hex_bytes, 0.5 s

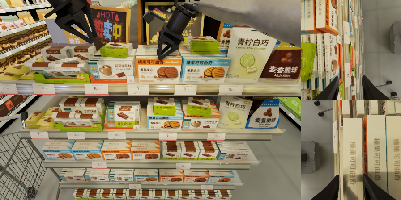R 36 178 520, -44 89 5, 3 -4 100, 32. L -160 97 428, 44 88 17, -4 21 -98, 32. Base. Head 0 36. Camera 281, 0 59 81, 100 0 0

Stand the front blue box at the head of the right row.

8B86134DE72C7F1778A2F800800800800800800A13800800803800800
